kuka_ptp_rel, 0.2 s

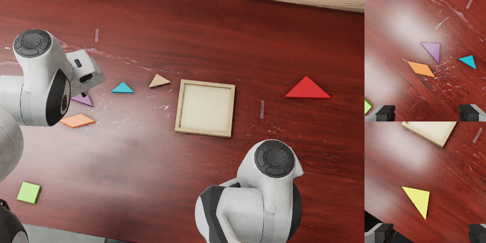R joints 9 -25 -2 -169 -1 145 20, 322 -178 199, 3 1 -100, 56 -83 1, 78. L joints 9 -4 -1 -146 0 143 13, 448 286 203, 0 0 -100, 65 -76 0, 64. Camera 91 -64 1226, 33 6 -94, 19 -98 0

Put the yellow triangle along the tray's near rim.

R: PTP_REL {A1 1.26, A2 4.94, A3 -0.35, A4 -0.48, A5 -0.39, A6 5.34, A7 -3.10}
L: PTP_REL {A1 0.40, A2 5.21, A3 0.20, A4 3.28, A5 -0.08, A6 1.86, A7 -4.14}
L: GRIP(64.6)
